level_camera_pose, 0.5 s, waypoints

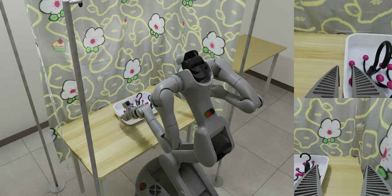R 226 1064 1725, -60 36 72, 76 -4 65, 119. L -191 1223 1542, -46 63 62, 76 -7 64, 32. Camera 1286, 0 56 83, 100 0 0
R556766681440536572576496565119 L452806636454563562576493564032

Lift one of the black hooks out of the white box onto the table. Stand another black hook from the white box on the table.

R551768680438537569573497568107 L453800635452560564576492564034
